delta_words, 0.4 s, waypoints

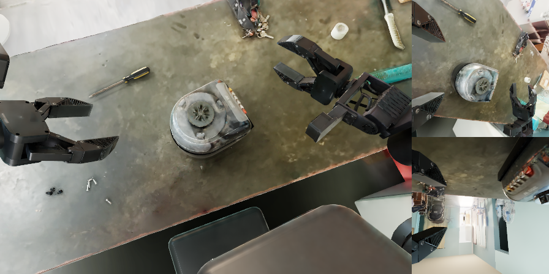R 170 518 364, -68 22 70, -12 -98 19, 74. L -184 447 160, 58 74 34, 66 -18 -73, 88. Camera 653, 0 96 30, 100 0 0

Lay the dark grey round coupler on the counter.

R left 24 down 12 near 7 tipaway 15 ccw 24 tipleft 2 close 14 L right 77 up 13 away 22 tipaway 1 cw 6 tipleft 1 close 8
